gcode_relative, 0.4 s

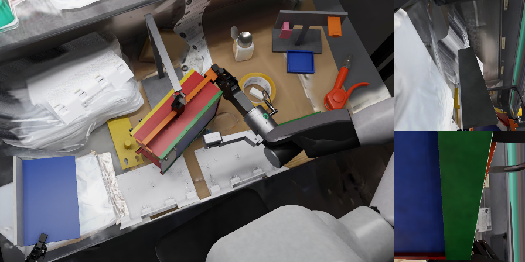R 468 -168 180, 99 12 -2, 3 -8 100, 21. L 325 400 86, 71 -68 -17, 1 -23 97, 4. Camera 135 75 1077, 24 -13 -96, -49 -87 0

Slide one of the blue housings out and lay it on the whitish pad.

T1 G91 G1 X0.0 Y0.0 Z0.0 A0.0 B0.0 C0.0 S0.0
T2 G91 G1 X-4.2 Y13.6 Z-3.8 A-8.1 B9.5 C8.8 S0.0
